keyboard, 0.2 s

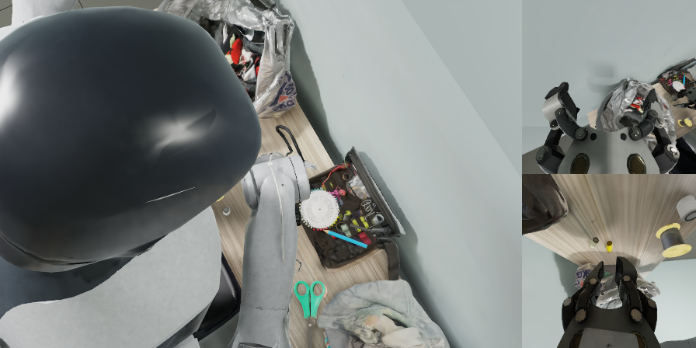R -5 1147 318, -11 92 38, -96 -1 -26, 20. L -90 875 658, 95 30 8, 9 -1 -100, 121. Camera 1204, 0 97 25, 100 0 0

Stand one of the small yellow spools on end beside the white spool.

R> f5 x1
